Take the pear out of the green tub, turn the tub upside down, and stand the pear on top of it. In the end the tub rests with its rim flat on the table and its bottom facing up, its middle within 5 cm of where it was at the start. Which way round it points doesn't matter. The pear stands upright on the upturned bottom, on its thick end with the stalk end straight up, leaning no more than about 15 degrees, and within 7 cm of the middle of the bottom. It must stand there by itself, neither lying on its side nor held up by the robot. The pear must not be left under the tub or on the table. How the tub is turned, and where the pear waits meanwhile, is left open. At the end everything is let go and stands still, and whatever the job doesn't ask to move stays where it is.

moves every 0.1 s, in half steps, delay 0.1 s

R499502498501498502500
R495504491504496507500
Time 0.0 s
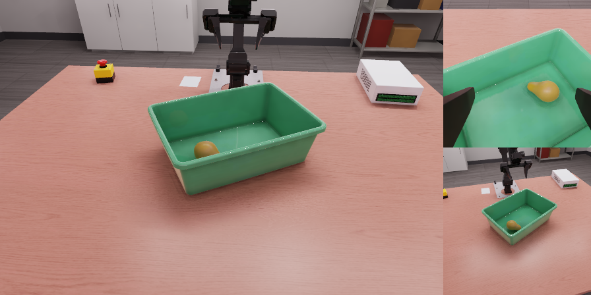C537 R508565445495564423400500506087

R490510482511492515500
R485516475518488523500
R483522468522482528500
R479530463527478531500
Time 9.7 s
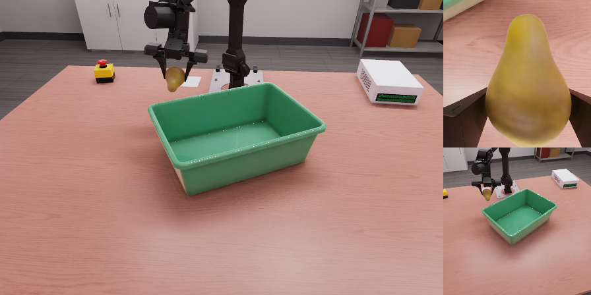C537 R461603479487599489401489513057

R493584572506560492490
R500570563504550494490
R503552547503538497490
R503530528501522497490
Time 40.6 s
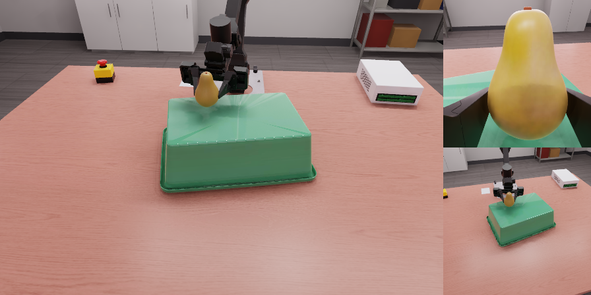C537 R489591429479527406402499521056

R540506480489490499490
R529504486491492499490
R516504492496494499490
R508502497
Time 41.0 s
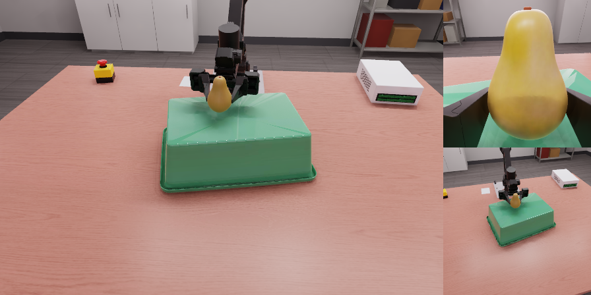C537 R496592425485520403401500515056

hold
hold
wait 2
R500504500
R498508501
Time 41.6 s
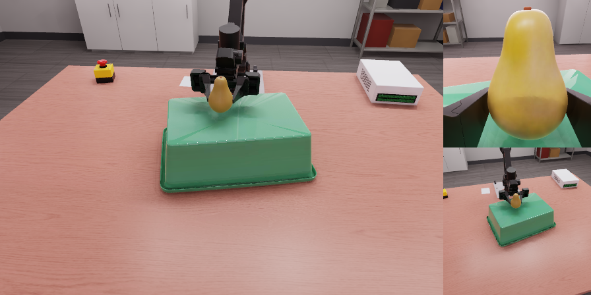C537 R497593425486520403401500514056

R500510500
R500508500
R500508500
R500508500
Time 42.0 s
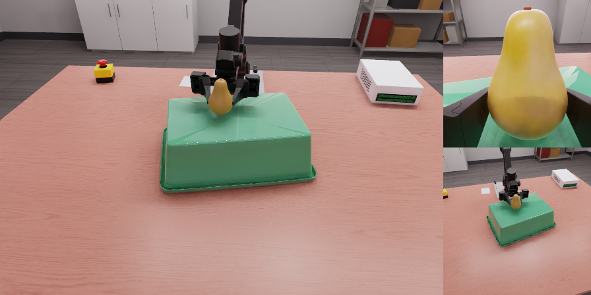C537 R497594425486520403401500514056

R500508500
R500508500
R500508500
R502508499
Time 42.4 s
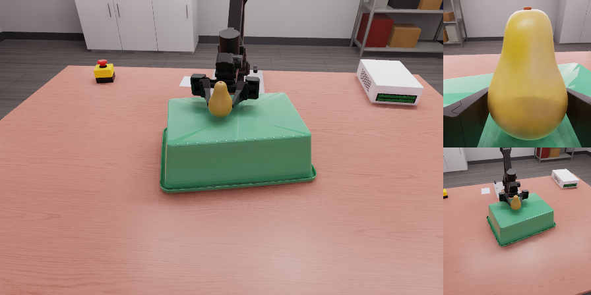C537 R497596425486520403401500514056

R502510499
R500508500
R500508500
R498510501
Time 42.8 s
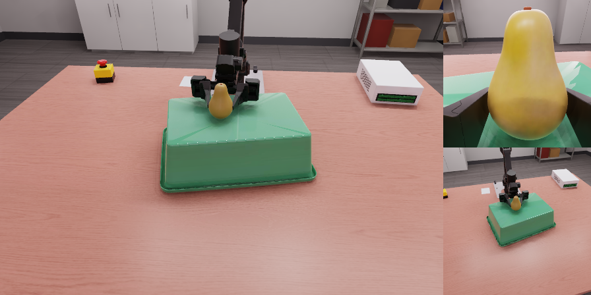C537 R497597425486520403401500514056

R500500500
R500500500
hold
R500504500
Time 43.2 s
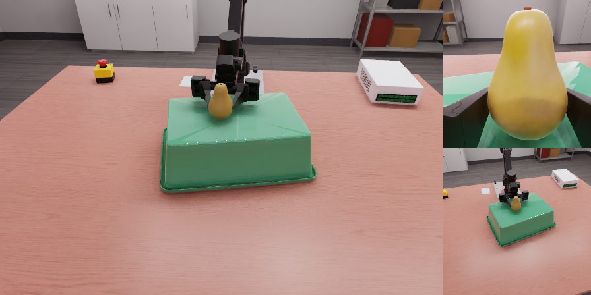C537 R497597425486520403401500514056

hold
R500502500498500501530
R500502500498500501530
R501504502500500500523
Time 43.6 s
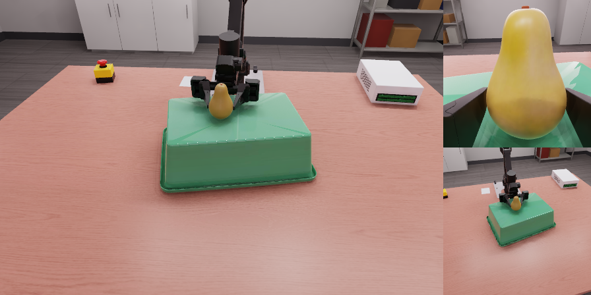C537 R497598425486519403401500514073

hold
hold
hold
hold
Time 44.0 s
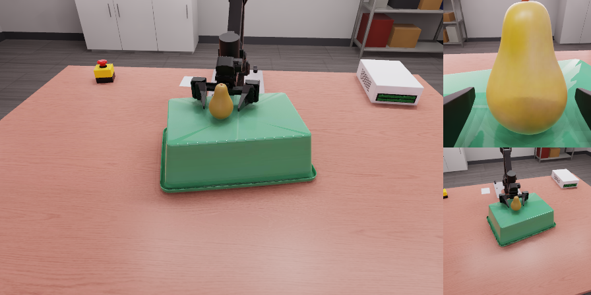C537 R497598425486520403401500514086

hold
R503484514504500499500
R505468528510500499500
R507446552516500499500
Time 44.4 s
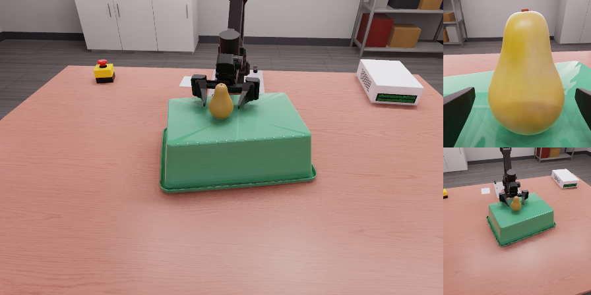C537 R497596427486521403401500514086

R510428568520500497500
R510428568520500497500
R508436561518500496500
R505464534508500499500
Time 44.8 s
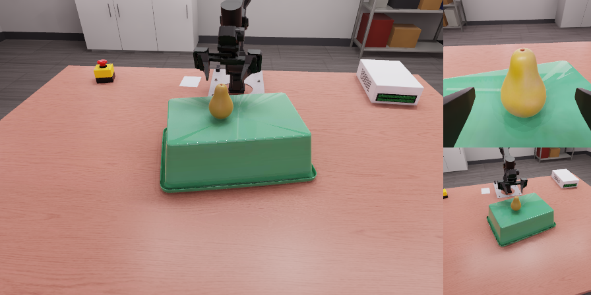C537 R499582439487534407401500514086

R502488512
hold
hold
hold
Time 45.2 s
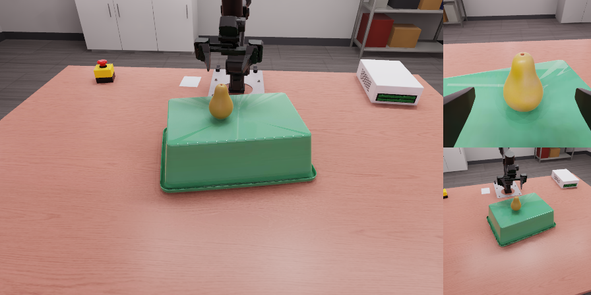C537 R500579442487536408401500514086

hold
hold
hold
hold
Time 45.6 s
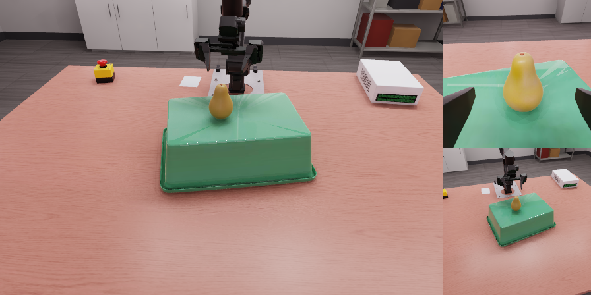C537 R500579442487536408401500514086

hold
hold
hold
hold
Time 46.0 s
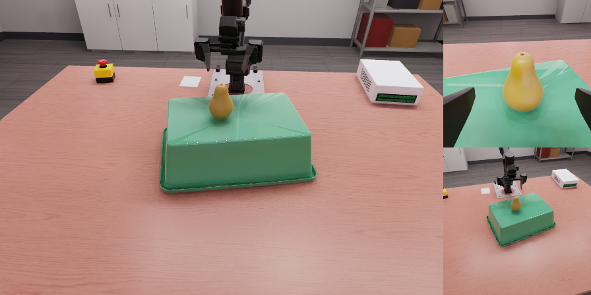C537 R500579442487536408401500514086

hold
hold
hold
hold
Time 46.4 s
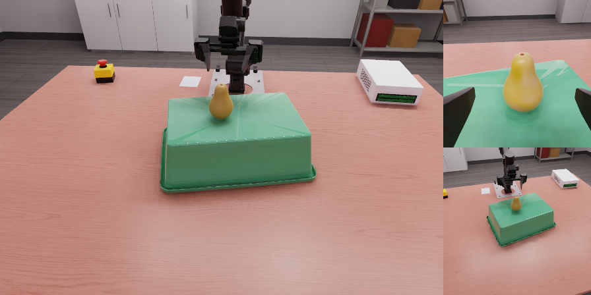C537 R500579442487536408401500514086

done
